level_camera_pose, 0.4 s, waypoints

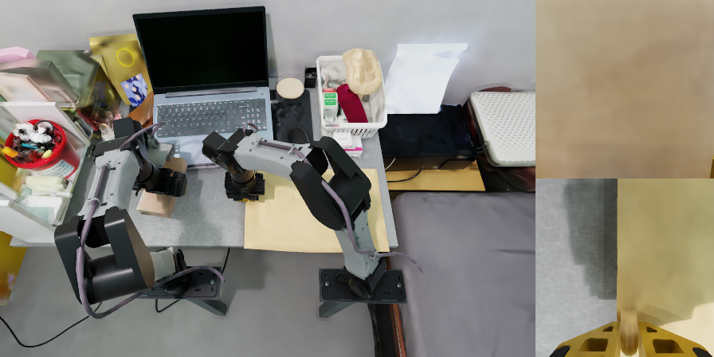R -73 817 364, 2 100 -2, 100 -2 -2, 8. L -292 764 374, 4 98 19, 99 -1 -16, 80. Camera 857, -2 89 46, 100 2 0
R482704341502600498600498498008 L427691344504598519599499484080

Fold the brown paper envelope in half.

R486692341500600499600500499000 L427691344504598519599499484070
